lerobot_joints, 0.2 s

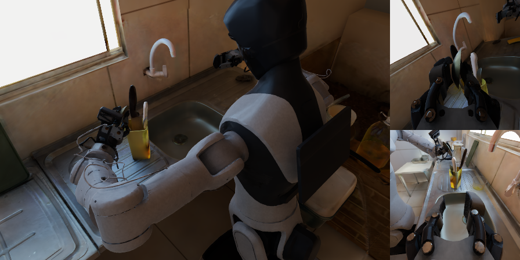R joints -47 -31 77 -99 26 -56 61, 398 -181 411, 9 99 -6, 100 -9 0, 37. L joints -127 -12 145 -111 38 -19 59, 392 290 403, 53 -81 24, -72 -58 -37, 16. Camera -349 637 1000, 56 -51 -65, -68 -74 0
{"right_j1.pos": -46.8, "right_j2.pos": -30.6, "right_j3.pos": 76.7, "right_j4.pos": -99.2, "right_j5.pos": 26.1, "right_j6.pos": -55.6, "right_j7.pos": 61.1, "right_grip.pos": 31, "left_j1.pos": -127.1, "left_j2.pos": -12.2, "left_j3.pos": 144.8, "left_j4.pos": -111.0, "left_j5.pos": 37.8, "left_j6.pos": -19.5, "left_j7.pos": 58.7, "left_grip.pos": 13}

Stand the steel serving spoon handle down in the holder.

{"right_j1.pos": -46.8, "right_j2.pos": -30.6, "right_j3.pos": 76.7, "right_j4.pos": -99.2, "right_j5.pos": 26.1, "right_j6.pos": -55.6, "right_j7.pos": 61.1, "right_grip.pos": 31, "left_j1.pos": -126.9, "left_j2.pos": -11.9, "left_j3.pos": 145.1, "left_j4.pos": -110.8, "left_j5.pos": 38.1, "left_j6.pos": -19.2, "left_j7.pos": 58.7, "left_grip.pos": 0}
